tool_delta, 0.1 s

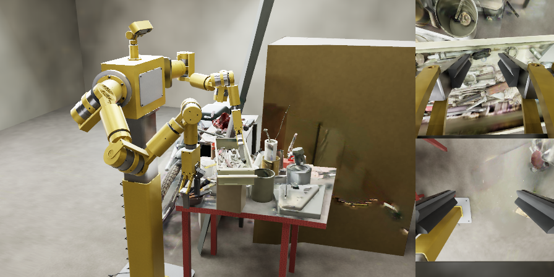R -60 738 1313, 0 100 1, -35 1 -94, 91. L 166 724 1750, 15 98 -14, -4 -13 -99, 47. Camera 985, 0 34 94, 100 0 0

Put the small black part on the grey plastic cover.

R500500500 L500500503499501501499
